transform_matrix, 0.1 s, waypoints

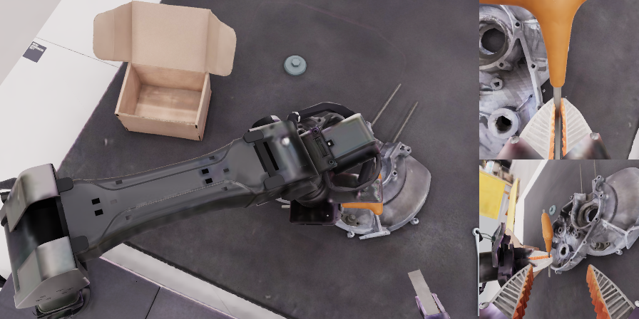R 221 -221 244, 80 41 -44, -12 -60 -79, 46. L 304 -83 164, 9 -44 -89, -96 -26 3, 5. Camera 134 3 750, 31 12 -94, 37 -93 0
right matrix: 0.584 -0.125 0.802 0.221 -0.688 -0.601 0.407 -0.221 0.432 -0.789 -0.437 0.244; gripper: 0.046
left matrix: 0.249 -0.964 0.090 0.304 -0.859 -0.263 -0.439 -0.083 0.446 0.032 -0.894 0.164; gripper: 0.005

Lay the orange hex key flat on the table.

right matrix: 0.579 -0.138 0.803 0.221 -0.694 -0.601 0.397 -0.222 0.428 -0.787 -0.444 0.244
left matrix: 0.607 -0.772 0.187 0.312 -0.683 -0.627 -0.375 -0.051 0.407 0.099 -0.908 0.162; gripper: 0.000
